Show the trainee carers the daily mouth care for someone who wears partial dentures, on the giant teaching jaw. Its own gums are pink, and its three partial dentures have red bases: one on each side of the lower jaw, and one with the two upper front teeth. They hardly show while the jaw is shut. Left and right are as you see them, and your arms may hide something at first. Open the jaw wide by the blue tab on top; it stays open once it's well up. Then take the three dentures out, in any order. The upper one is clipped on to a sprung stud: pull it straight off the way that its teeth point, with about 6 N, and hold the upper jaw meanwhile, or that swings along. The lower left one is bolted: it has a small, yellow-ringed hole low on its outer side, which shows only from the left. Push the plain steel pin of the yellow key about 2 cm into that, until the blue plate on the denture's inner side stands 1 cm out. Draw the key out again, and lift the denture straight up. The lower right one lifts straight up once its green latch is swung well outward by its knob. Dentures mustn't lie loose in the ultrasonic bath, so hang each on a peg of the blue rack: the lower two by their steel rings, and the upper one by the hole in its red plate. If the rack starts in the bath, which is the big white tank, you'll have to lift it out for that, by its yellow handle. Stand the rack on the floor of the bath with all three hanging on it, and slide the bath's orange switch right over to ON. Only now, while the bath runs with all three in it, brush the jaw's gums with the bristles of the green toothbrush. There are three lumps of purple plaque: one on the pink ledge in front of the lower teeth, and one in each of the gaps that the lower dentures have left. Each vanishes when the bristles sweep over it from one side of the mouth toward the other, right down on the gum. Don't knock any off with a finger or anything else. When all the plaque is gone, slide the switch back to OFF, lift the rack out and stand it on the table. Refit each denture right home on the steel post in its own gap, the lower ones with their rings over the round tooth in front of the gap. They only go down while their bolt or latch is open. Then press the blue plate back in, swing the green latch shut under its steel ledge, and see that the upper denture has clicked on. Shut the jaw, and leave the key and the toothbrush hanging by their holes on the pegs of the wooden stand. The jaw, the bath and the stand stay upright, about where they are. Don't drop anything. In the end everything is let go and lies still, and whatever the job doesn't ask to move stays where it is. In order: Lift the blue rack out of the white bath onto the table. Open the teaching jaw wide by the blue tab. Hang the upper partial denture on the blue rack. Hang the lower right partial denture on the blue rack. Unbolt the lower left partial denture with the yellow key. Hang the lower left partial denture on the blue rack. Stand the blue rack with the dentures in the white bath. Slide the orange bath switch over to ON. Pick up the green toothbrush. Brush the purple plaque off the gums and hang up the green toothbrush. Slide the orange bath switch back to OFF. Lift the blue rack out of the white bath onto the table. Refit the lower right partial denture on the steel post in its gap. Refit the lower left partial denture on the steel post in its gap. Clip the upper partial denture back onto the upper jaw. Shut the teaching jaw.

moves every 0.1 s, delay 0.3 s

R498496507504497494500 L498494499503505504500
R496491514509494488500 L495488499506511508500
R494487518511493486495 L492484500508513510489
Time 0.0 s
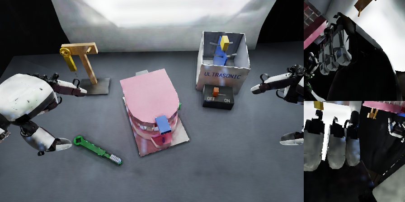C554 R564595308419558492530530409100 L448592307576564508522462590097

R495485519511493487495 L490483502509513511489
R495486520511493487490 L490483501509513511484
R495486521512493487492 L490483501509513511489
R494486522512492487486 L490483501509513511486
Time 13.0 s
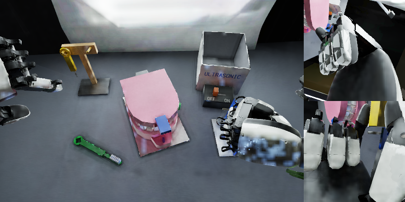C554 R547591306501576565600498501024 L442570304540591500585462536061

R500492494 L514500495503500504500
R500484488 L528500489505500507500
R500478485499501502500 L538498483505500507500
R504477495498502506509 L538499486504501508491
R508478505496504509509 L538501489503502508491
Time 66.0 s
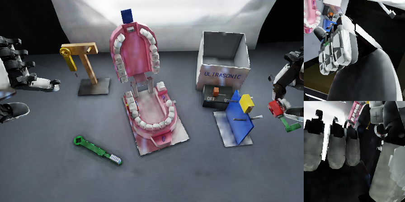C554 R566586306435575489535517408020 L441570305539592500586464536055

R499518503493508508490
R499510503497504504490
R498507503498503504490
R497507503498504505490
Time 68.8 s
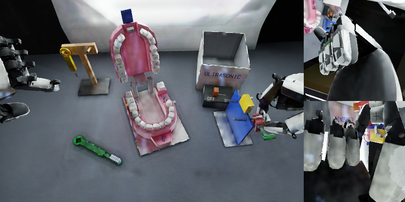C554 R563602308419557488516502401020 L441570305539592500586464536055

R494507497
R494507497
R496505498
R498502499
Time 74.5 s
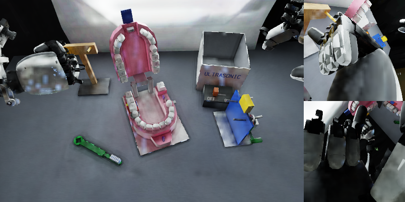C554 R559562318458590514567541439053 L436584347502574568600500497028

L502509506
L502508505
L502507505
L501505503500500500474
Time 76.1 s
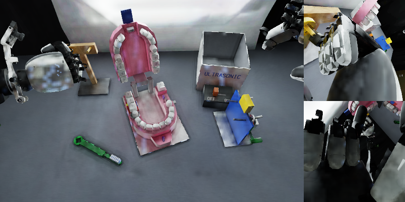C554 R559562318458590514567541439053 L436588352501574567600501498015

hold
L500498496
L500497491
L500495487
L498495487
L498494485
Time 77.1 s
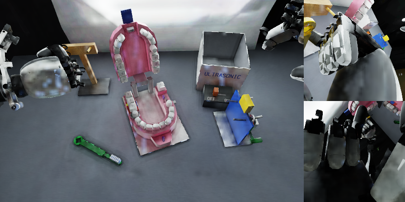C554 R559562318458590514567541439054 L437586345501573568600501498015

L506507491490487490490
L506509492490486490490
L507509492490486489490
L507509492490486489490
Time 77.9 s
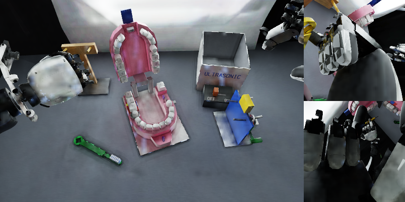C554 R559562318458590514567541439054 L440591338503588548591478535015

L508509493490486489490
L507509493490486489490
L508509493490486488490
L508508493491486488490
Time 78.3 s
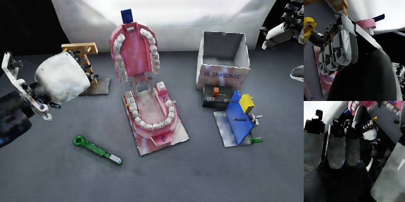C554 R559562318458590514567541439054 L442594336508593537577471556015

L509509493490487488490
L510509492490487488490
L510509493490486488490
L512510492490486487490
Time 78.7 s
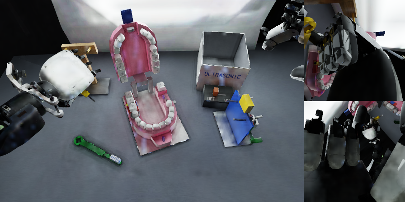C554 R559562318458590514567541439054 L444597333516595527559468574015

L512510492490487487490
L511510492490487488490
L511510493490487488490
L511510493490487487490
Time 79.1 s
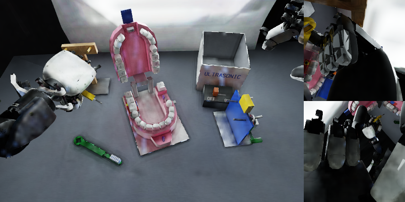C554 R559562318458590514567541439054 L447601331527594519538471588015

L511510493490487488490
L510510493490487488490
L511510493490486488490
L510510492489486488490
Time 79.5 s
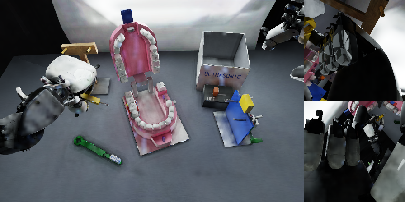C554 R559562318458590514567541439054 L449604329537592514519478596015

L511510492489486488490
L510510493490487489490
L510509494491487489490
L506506497494492493490
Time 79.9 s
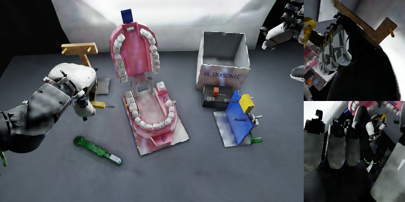C554 R559562318458590514567541439054 L453609325551586509495493600015

L505505498495493494490
L504505497495492493490
L505505496494491493490
L503503498496494496490
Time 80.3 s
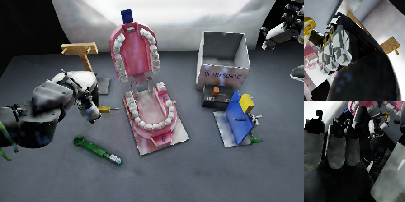C554 R559562318458590514567541439054 L455611323559580508481504598015

L504503499496494495490
L505505498495492493490
L505506498494490492490
L503503499497494496490
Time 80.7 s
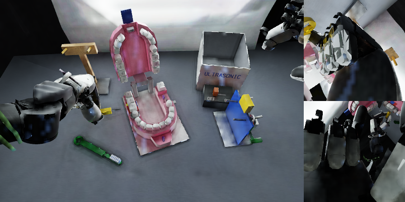C554 R559562318458590514567541439054 L456613322564576509472513595015

L502501501
hold
hold
hold
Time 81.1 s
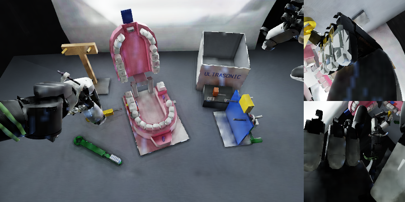C554 R559562318458590514567541439054 L457614321568572511465519592015

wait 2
L503499502502500500490
L506499503504499501490
L506500502
L508501500
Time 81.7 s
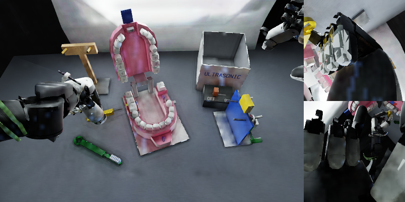C554 R559562318458590514567541439054 L458614321568572512465519592015

L508501500
L506501501
L505501501
L505500501
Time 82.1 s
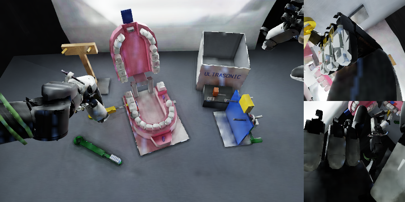C554 R559562318458590514567541439054 L459614323567572515463515592015

L505500501
L505500501
L504500500
L502500500
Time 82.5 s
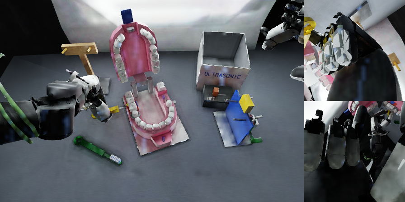C554 R559562318458590514567541439054 L462614323567572514464515592015

hold
hold
L503500500
L505500501
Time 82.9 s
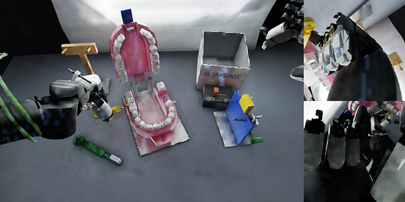C554 R559562318458590514567541439054 L463614323567572514464515592014

L507501502
L508501502
L509500502
L510500502
L507500501
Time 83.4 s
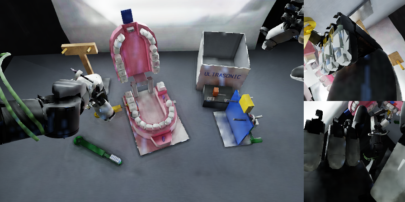C554 R559562318458590514567541439054 L464614324567573515463515592014

L505500500
L503500500
L503500500
L503500500
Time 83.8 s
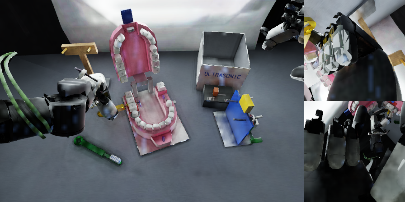C554 R559562318458590514567541439054 L465614325567573515463515592014

L502500499
L502500499
hold
L493500498
L486500495
L479500493
L474499493
L473499493
L473500493
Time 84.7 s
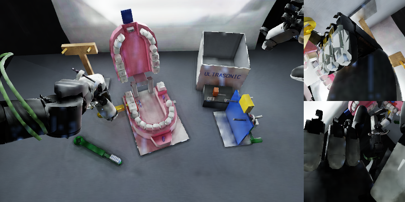C554 R559562318458590514567541439054 L464614324569571514464516592014

L480500495
L488500498
L494496502503505505490
L495493504507511509490
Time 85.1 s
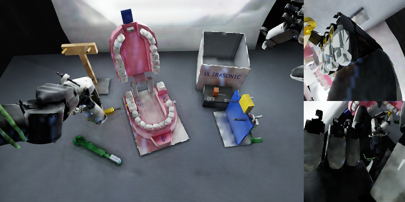C554 R559562318458590514567541439054 L456614321568572514464516592014

L496492505509514511490
L494492505510514512490
L494492506510514511490
L494492506509514511490
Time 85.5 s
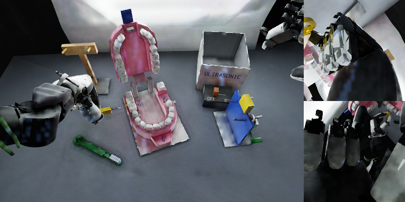C554 R559562318458590514567541439054 L456612323564576512475506597014

L494492506509513512490
L494491506510513512490
L495491506510513511490
L494491507510513511490
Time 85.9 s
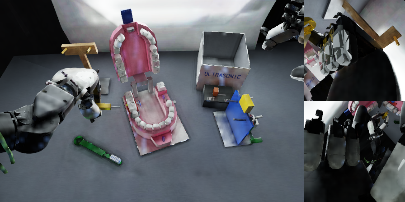C554 R559562318458590514567541439054 L456608326555583511495491599014

L493491507510514512490
L493491507511514512490
L493492507511513512490
L493491508510513512490
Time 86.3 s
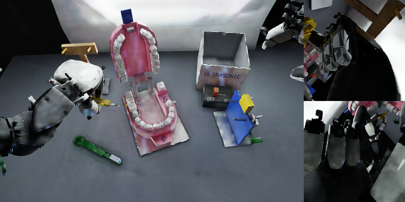C554 R559562318458590514567541439054 L456605328546588512517478596014

L493490508510513511490
L492490508511513512490
L492491508511513512490
L493490509511513511490
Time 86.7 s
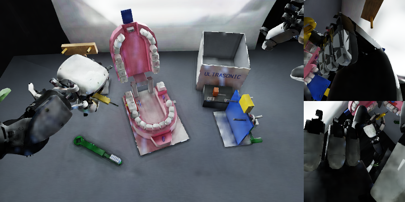C554 R559562318458590514567541439054 L457602330536592516539470587014

L493490509511513512490
L493489509511513512490
L494489508511514511490
L494489509511514511490
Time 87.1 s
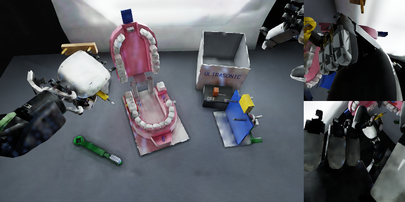C554 R559562318458590514567541439054 L456599333526594523559466573014

L494490509511513511490
L494490509511513511490
L495490508511514511490
L496490508511514511490
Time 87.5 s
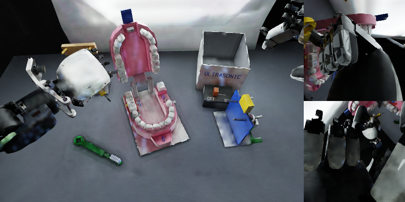C554 R559562318458590514567541439054 L455595336518593531576467555014

L497490507511514511490
L497491507510514511490
L497491507510514510490
L497490508511514510490
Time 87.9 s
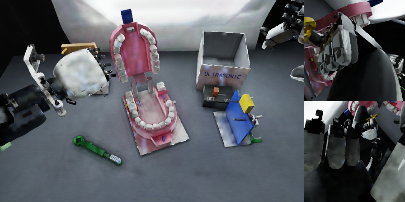C554 R559562318458590514567541439054 L455592339512590541590473535014

L497489508511515510490
L498490508511515510490
L497489508511514510490
L498490508510514510490
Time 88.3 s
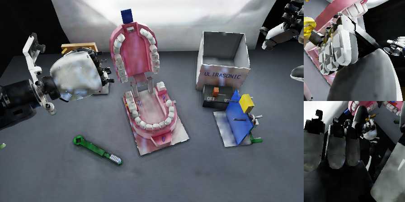C554 R559562318458590514567541439054 L454589341508586551598483513014

L499494505506509506490
L499497502503503502490
hold
hold
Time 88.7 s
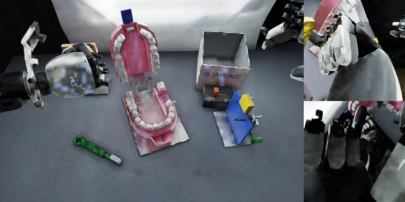C554 R559562318458590514567541439054 L453586343507581559600494496014

hold
hold
hold
hold
hold
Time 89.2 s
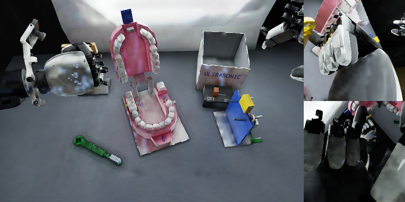C554 R559562318458590514567541439054 L453585344508580560600495494014

hold
L500501504500499499490
L501503507501499497490
L502504508
L502504507
L501503507
L500502507
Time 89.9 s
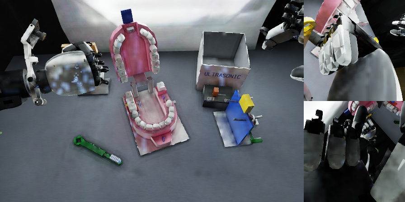C554 R559562318458590514567541439054 L454586346509579561600493494014

L500502509
L501502509
L501502509
L501502506
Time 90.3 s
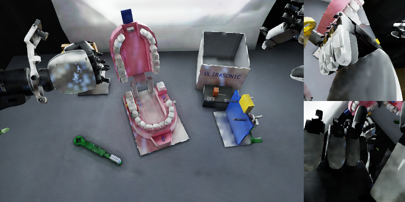C554 R559562318458590514567541439054 L453587348509579560600492495014

L501503505
L501504505
L501505504
L501503502
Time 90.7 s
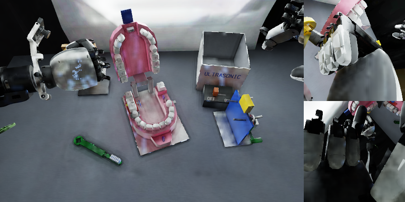C554 R559562318458590514567541439054 L453588351509579561600492495014

L501501501
hold
hold
L500500501500499500515
